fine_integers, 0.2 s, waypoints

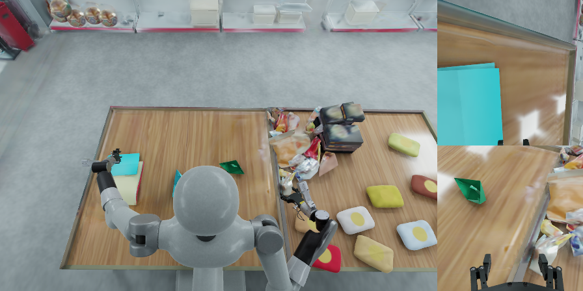R 253 -432 225, 74 31 -59, 39 -92 0, 69. L 562 584 94, 69 3 -73, 73 3 69, 29. Camera -138 -32 1418, 50 -2 -87, -2 -100 1
25321,-43213,22549,-26060,-5293,-13146,6940,56248,58410,9358,17425,18264,7266,2889

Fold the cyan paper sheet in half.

25321,-43213,22549,-26060,-5293,-13146,6940,53230,57464,14358,17432,18270,7247,5563
